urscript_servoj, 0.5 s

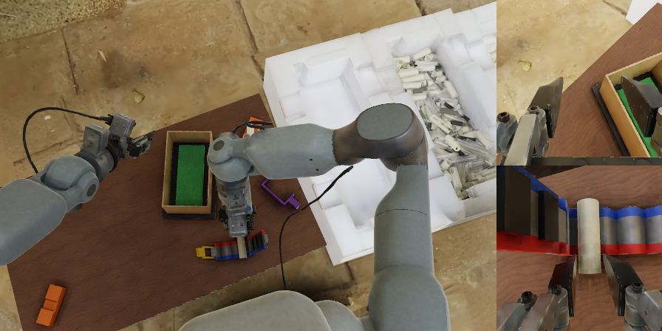R joints 13 66 -83 86 4 23 -67, 297 -44 199, -42 7 -90, 15 99 0, 26. L joints 134 48 -68 -97 -104 4 -4, 596 114 352, 54 -46 -71, -65 -76 1, 52. Camera 98 -5 1447, 29 -9 -95, -29 -96 0
servoj([0.2287, 1.1541, -1.4470, 1.5066, 0.0708, 0.3962, -1.1732]) # right
rq_move(191) # right
servoj([2.3467, 0.8343, -1.1790, -1.6976, -1.8139, 0.0692, -0.0634]) # left
rq_move(124) # left

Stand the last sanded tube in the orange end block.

servoj([0.2603, 1.1400, -1.4379, 1.5367, 0.1085, 0.3688, -1.2016]) # right
rq_move(255) # right
rq_move(125) # left
